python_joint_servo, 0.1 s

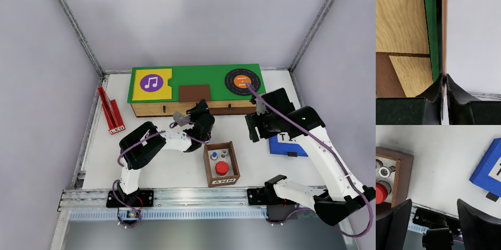R joints 25 60 75 -74 3 4, 192 -225 236, 46 17 -87, 34 -94 0, 65. L joints -55 112 59 43 -66 -98, 392 -19 171, 98 18 -9, 9 0 100, 5. Camera -178 35 956, 50 1 -87, -1 -100 -2
right.servo_j([0.439, 1.052, 1.308, -1.295, 0.056, 0.072])
right.gripper.move(0.065)
left.servo_j([-0.968, 1.961, 1.032, 0.750, -1.156, -1.714])
left.gripper.move(0.005)

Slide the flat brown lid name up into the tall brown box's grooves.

right.gripper.move(0.064)
left.servo_j([-0.976, 1.813, 1.063, 0.562, -1.086, -1.570])
left.gripper.move(0.000)
